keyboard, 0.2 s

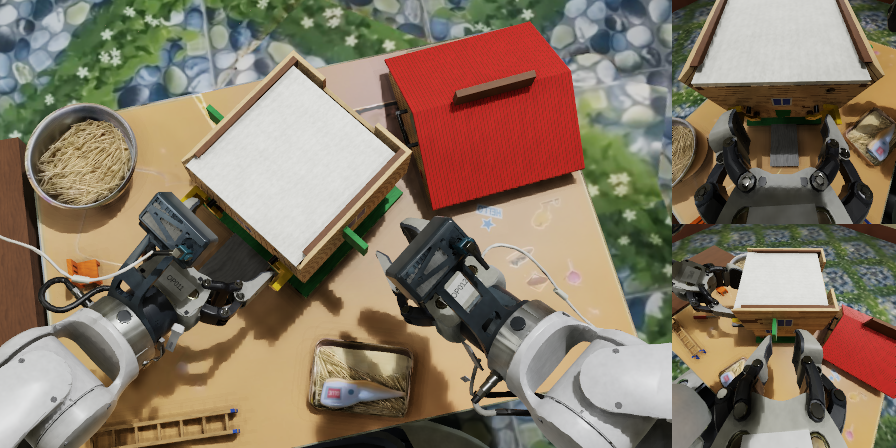R 57 793 181, -66 42 62, 68 -2 73, 28. L -105 850 201, 61 42 67, 74 0 -67, 101. Camera 949, 0 97 25, 100 0 0

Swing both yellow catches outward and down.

R> a1 f4 s4 x3 L> d2 f2 w1 z25
